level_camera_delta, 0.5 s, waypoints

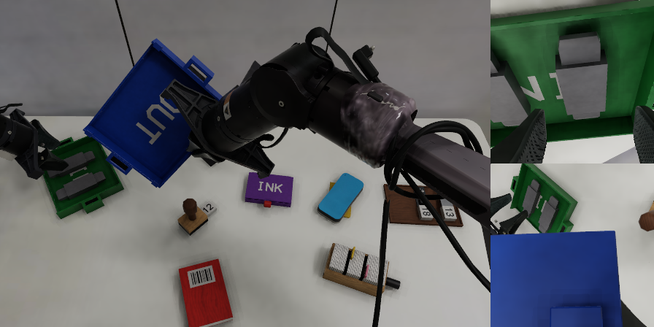R -65 425 344, -50 81 32, 74 59 -34, 3. L -384 636 491, 39 88 27, -48 -5 87, 51. Camera 688, 0 80 59, 100 0 0

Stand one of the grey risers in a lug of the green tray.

R500500500500500500497 L501500501498494494501
